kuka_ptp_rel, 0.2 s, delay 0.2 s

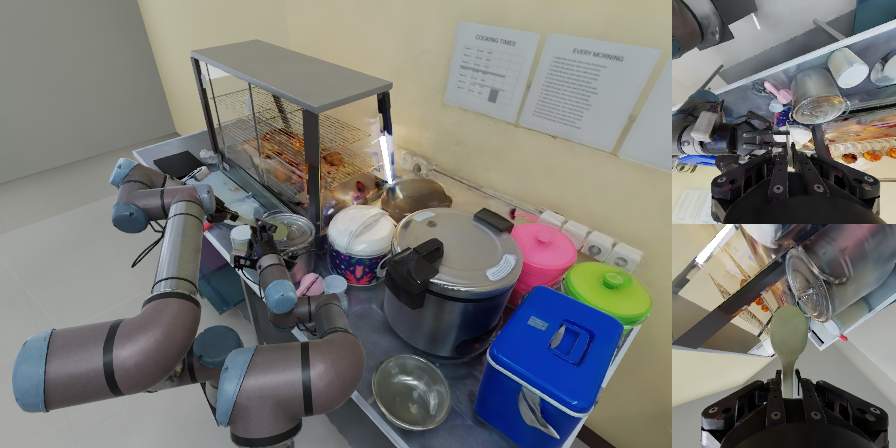R joints 151 -46 83 -217 -74 -50, 238 545 362, 23 97 2, -61 16 -77, 23. L joints 157 -120 117 -97 -139 78, 183 566 412, 74 -20 -64, 26 97 0, 8. Camera -53 -297 1062, 45 64 -63, 82 -58 0

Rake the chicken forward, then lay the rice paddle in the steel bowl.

R: PTP_REL {A1 0.03, A2 0.09, A3 0.01, A4 -0.32, A5 -0.08, A6 0.21}
R: GRIP(63.9)
L: PTP_REL {A1 0.06, A2 0.02, A3 -0.02, A4 0.09, A5 -0.01, A6 0.10}
L: GRIP(0.0)
